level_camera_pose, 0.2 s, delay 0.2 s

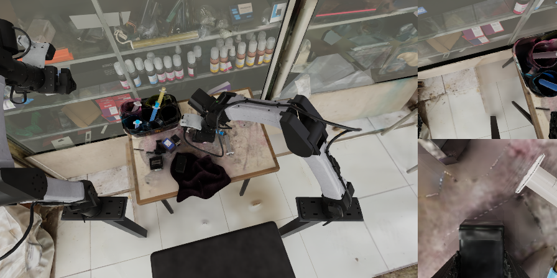R -40 818 452, -34 94 4, 14 1 99, 29. L -439 527 461, 0 87 49, 100 0 -2, 94. Camera 837, -1 88 48, 100 1 0
R490704363466594504514501599029 L390632365500587549600500498094

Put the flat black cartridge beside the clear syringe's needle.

R497685368463591518542499591018
